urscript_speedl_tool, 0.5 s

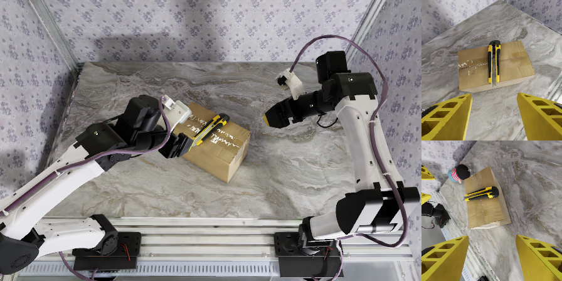R 171 630 451, -65 72 25, 66 37 65, 61. L -83 649 402, 50 68 53, 73 -1 -68, 58. Camera 923, 0 86 51, 100 0 0

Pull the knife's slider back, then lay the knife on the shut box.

speedl(in_tool([0.000, 0.000, 0.000, 0.00, 0.00, 0.00]), a=5) # right
rq_move(88) # right
speedl(in_tool([-0.001, 0.001, 0.000, 0.00, 0.00, 0.00]), a=5) # left
rq_move(94) # left
